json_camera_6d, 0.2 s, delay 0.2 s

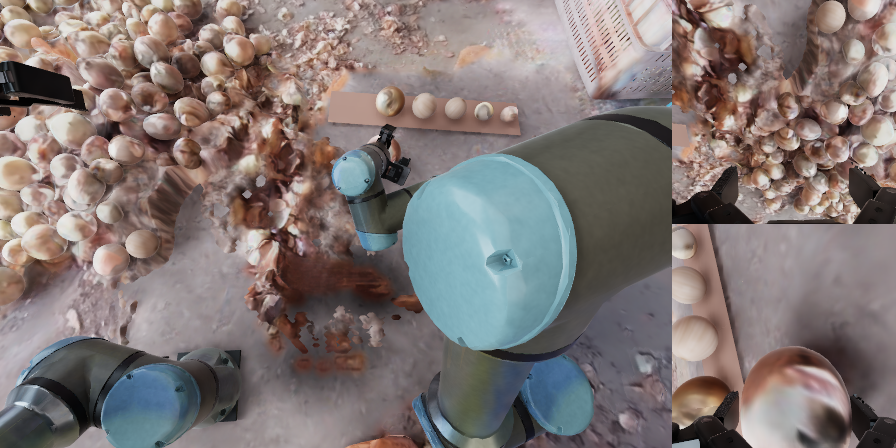R 125 -191 813, 31 -34 89, -33 84 43, 86. L -362 -149 379, -2 -19 98, -100 8 -1, 88. Camera 735, 0 -34 -94
{"right": {"position": [0.125, -0.191, 0.813], "rotation": [0.891, 0.428, -0.150, -0.331, 0.839, 0.432], "gripper": 0.086}, "left": {"position": [-0.362, -0.149, 0.379], "rotation": [0.078, 0.979, 0.190, -0.997, 0.081, -0.006], "gripper": 0.088}}

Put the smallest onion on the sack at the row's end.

{"right": {"position": [0.125, -0.191, 0.813], "rotation": [0.891, 0.428, -0.150, -0.330, 0.839, 0.433], "gripper": 0.046}, "left": {"position": [-0.362, -0.149, 0.379], "rotation": [0.078, 0.979, 0.190, -0.997, 0.081, -0.006], "gripper": 0.088}}
